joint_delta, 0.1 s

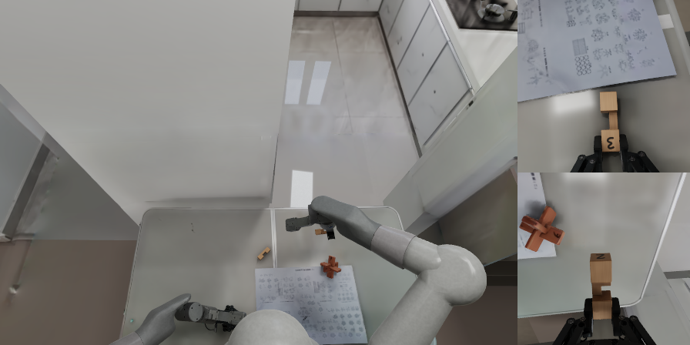R joints 120 36 -132 -100 29 50 63, 435 -243 243, 10 -28 -96, 99 6 9, 18. L joints 0 64 55 -116 -3 12 -39, 156 107 19, -7 -61 -79, -99 11 0, 17. Camera 79 29 1342, 48 -1 -88, -2 -100 0

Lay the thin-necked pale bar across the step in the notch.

R500500500500500500500485 L499508497488494506498487
